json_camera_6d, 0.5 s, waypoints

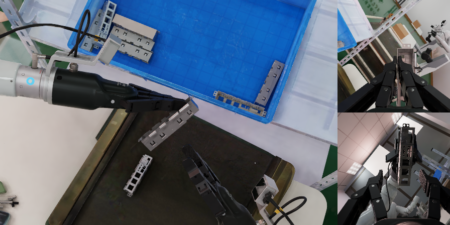R 36 83 803, -56 -79 -24, 3 -31 95, 59. L 23 -15 799, 98 15 11, 6 35 -94, 3. Camera 1285, 0 -39 -92
{"right": {"position": [0.036, 0.083, 0.803], "rotation": [0.826, -0.529, -0.197, 0.028, -0.310, 0.950], "gripper": 0.059}, "left": {"position": [0.023, -0.015, 0.799], "rotation": [0.175, -0.926, -0.334, 0.055, 0.348, -0.936], "gripper": 0.003}}

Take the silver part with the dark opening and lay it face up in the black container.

{"right": {"position": [0.032, 0.080, 0.805], "rotation": [0.841, -0.519, -0.153, -0.006, -0.292, 0.956], "gripper": 0.058}, "left": {"position": [0.020, -0.011, 0.792], "rotation": [0.158, -0.939, -0.306, 0.035, 0.315, -0.949], "gripper": 0.000}}
